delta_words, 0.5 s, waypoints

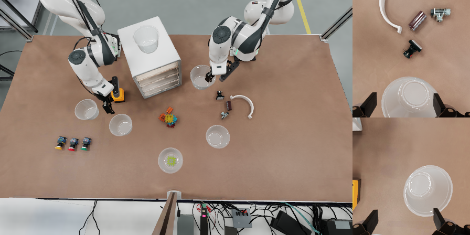R -385 874 350, 6 97 -23, 26 -24 -94, 89. L 213 845 535, 14 99 10, -69 16 -70, 89. Camera 1050, -2 95 31, 100 2 0

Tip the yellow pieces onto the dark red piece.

R right 0 open 1 L right 10 away 1 tipnear 1 tipleft 3
